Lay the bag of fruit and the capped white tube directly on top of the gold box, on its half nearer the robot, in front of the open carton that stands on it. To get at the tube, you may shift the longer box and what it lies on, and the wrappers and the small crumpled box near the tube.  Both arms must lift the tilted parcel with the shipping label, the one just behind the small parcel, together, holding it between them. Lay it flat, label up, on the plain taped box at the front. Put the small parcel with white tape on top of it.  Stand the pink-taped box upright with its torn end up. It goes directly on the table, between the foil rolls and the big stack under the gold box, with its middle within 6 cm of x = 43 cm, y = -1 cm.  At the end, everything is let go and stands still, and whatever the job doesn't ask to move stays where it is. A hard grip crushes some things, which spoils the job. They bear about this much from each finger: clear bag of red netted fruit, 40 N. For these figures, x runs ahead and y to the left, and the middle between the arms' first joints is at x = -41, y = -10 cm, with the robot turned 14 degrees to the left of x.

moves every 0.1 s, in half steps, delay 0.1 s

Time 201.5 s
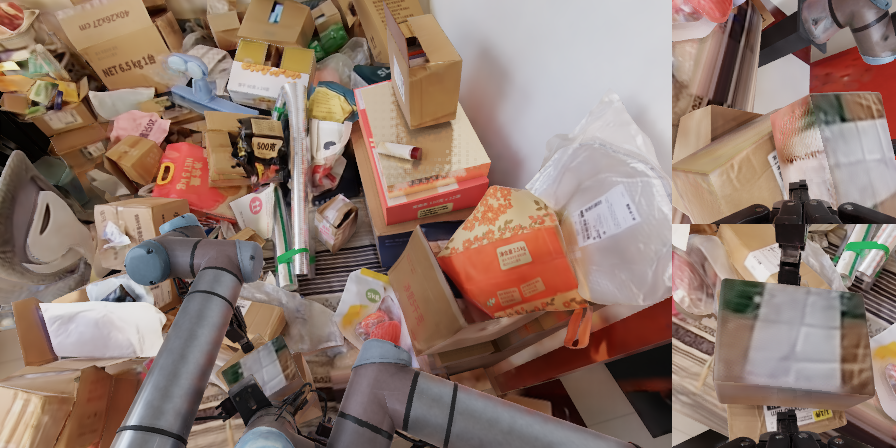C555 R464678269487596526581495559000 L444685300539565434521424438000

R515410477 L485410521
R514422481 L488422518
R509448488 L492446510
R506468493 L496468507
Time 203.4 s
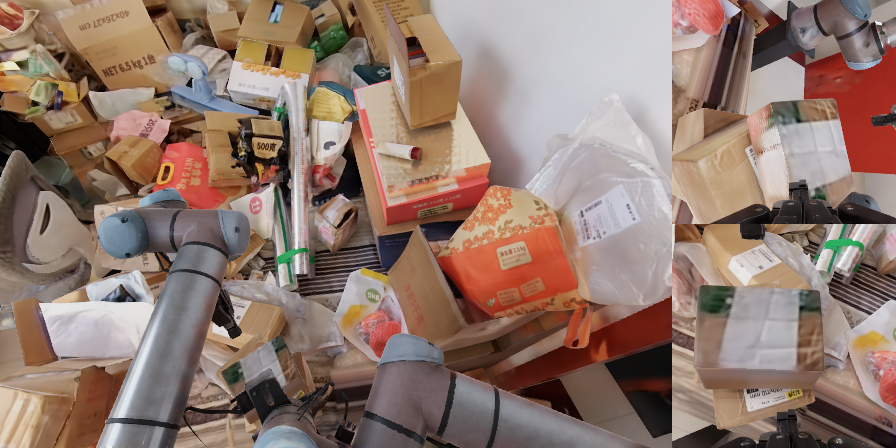C555 R474672270488596526585497552000 L441671303539565434521424438000

R627632585494546501525 L477474501502500500534
R629634587496548501531 L477472501502500500539
R627636587496548501531 L477472501500500500532
R626638589496550501539 L475472501500500500539
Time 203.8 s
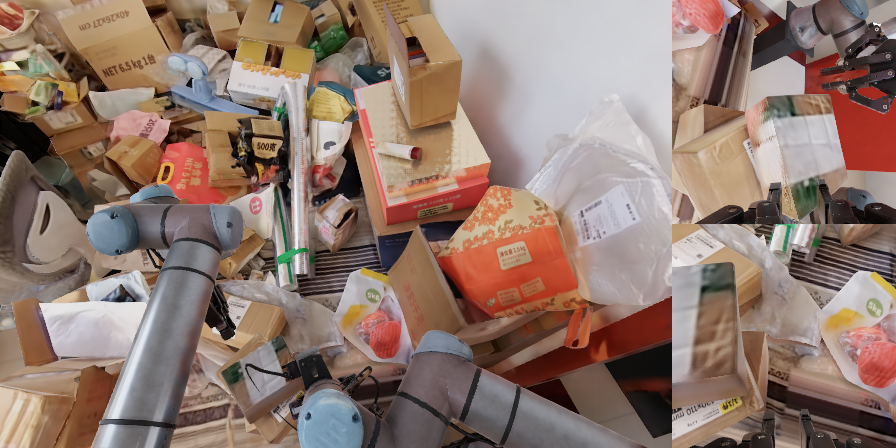C555 R488687280493597525594498535023 L438668303539565435521425438032

R628642591498552502534 L475472501500500500535
R627644595498554502540 L475474503500500500538
R627646595498556502537 L477476503500500500533
R623644594498560502536 L481480502500500500526
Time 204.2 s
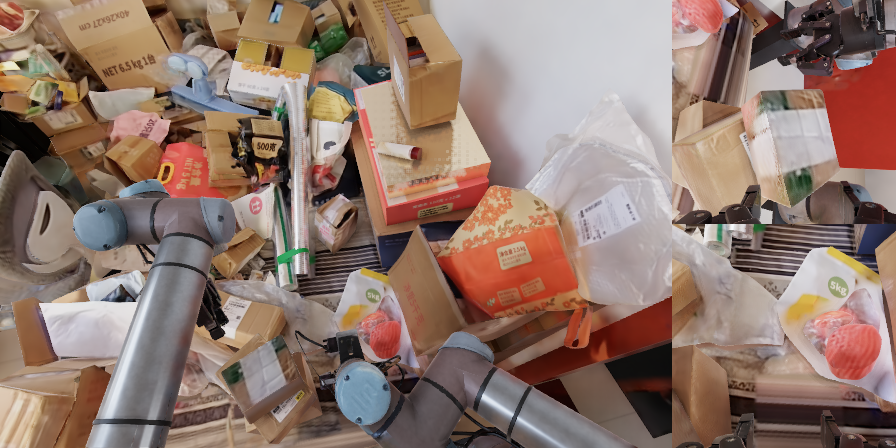C555 R503704291498597525599499514056 L435665303539565435521425437065

R621644594498562502529 L485486501500500500519
R607638584500564502518 L489490502500500500508
R596630576502566502510 L494496501
R572610554502560500500 L496498501
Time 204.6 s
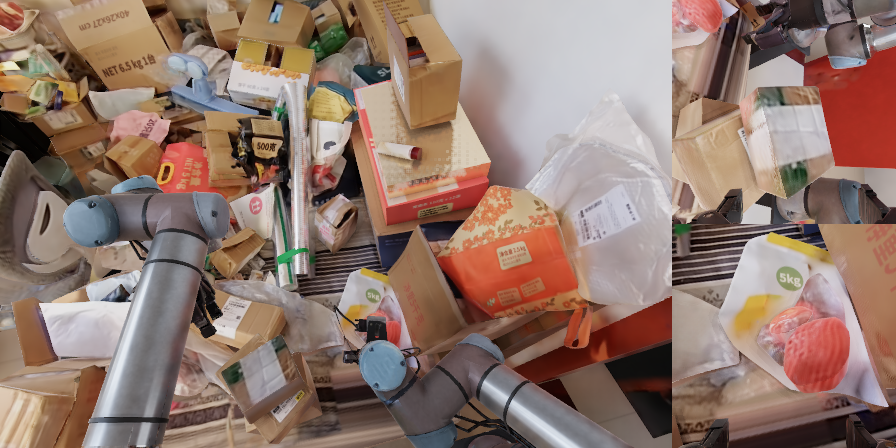C555 R517721303503597524599499489087 L433663303539565435521425437087

R551592538502554500500
R532562521502538500500
R518540512500524500500
R511522506500514500500
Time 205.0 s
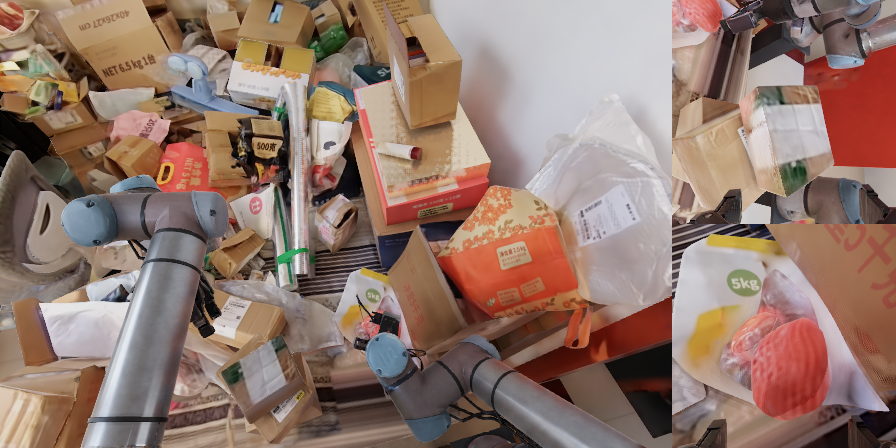C555 R524733308509597524594500466088 L433662303539565435521425437088

R505512503500508500500
R504506501
R502504498
hold
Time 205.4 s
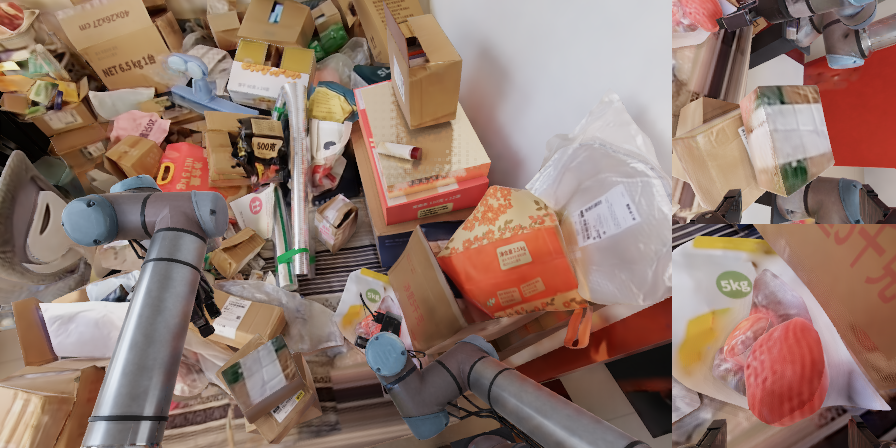C555 R525734309509597524593500463088 L433663303539565435521425437088

hold
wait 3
R500516500
R500532500
R500564500
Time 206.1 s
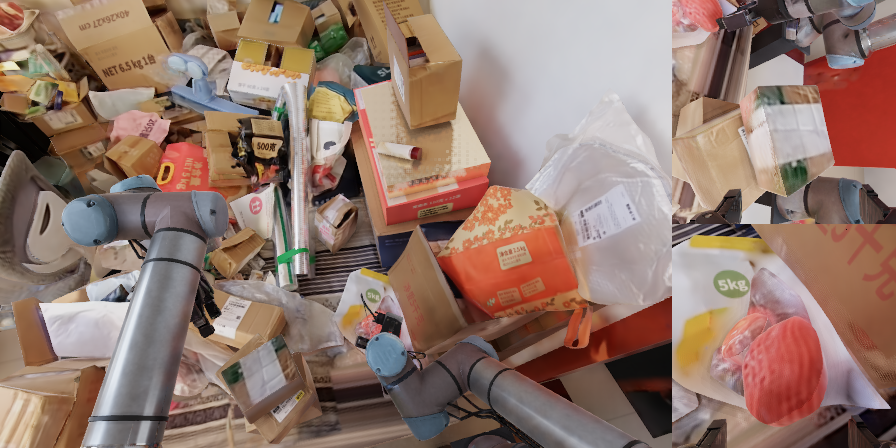C555 R525735309509597524593500462088 L433663303539565435521425437088

R500590500
R502606502
R503612505
R508590512
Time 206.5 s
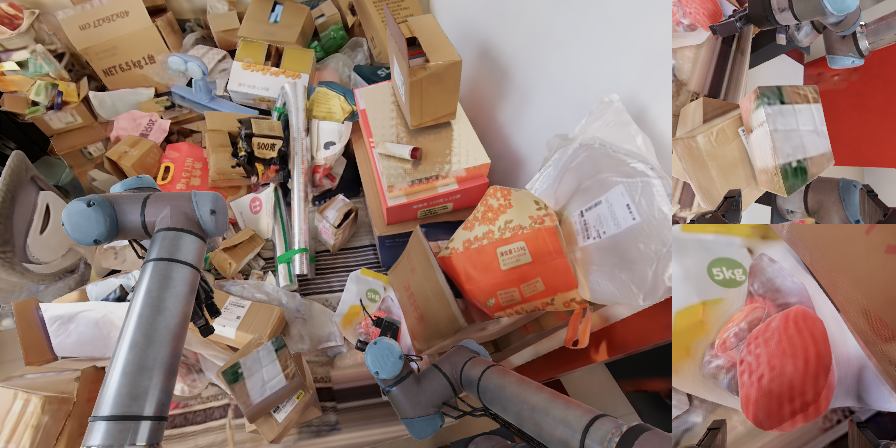C555 R525744309509597524593500463088 L433663303539565435521425437088

R510566519
R511542523
R511526527
R508514520
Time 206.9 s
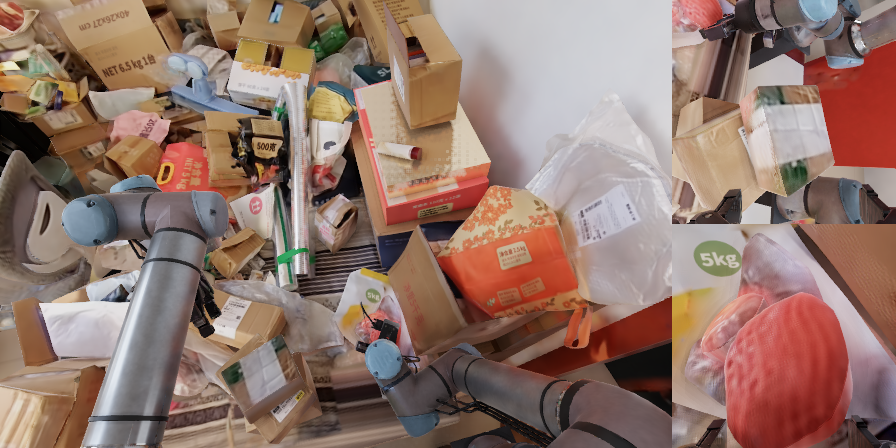C555 R526754311509597524593500463088 L433663303539565435521425437088

R505508515
R502504511
R501502506
R499500504500498500460
